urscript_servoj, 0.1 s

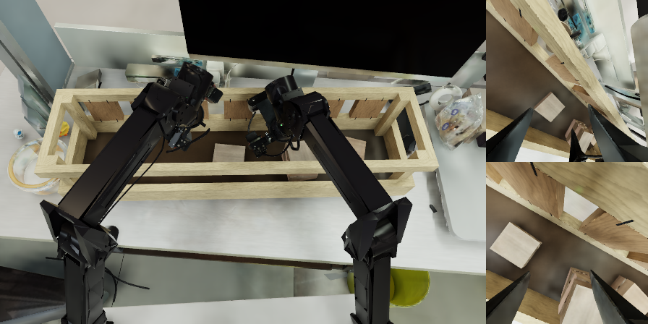R joints 25 123 120 -64 2 -8, 465 -97 143, 34 13 -93, 53 -85 7, 87. L joints -28 118 123 -62 -10 -81, 474 90 209, 52 -9 -85, 69 -54 48, 87. Camera 0 -2 892, 46 -2 -89, 1 -100 3
servoj([0.4324, 2.1537, 2.0998, -1.1251, 0.0405, -0.1443]) # right
rq_move(0) # right
servoj([-0.4839, 2.0674, 2.1453, -1.0822, -0.1789, -1.4133]) # left
rq_move(0) # left

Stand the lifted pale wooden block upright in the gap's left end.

servoj([0.3941, 2.1713, 2.1841, -1.2764, 0.0502, -0.0554]) # right
servoj([-0.4914, 2.1612, 2.2303, -1.1362, -0.1098, -1.5358]) # left
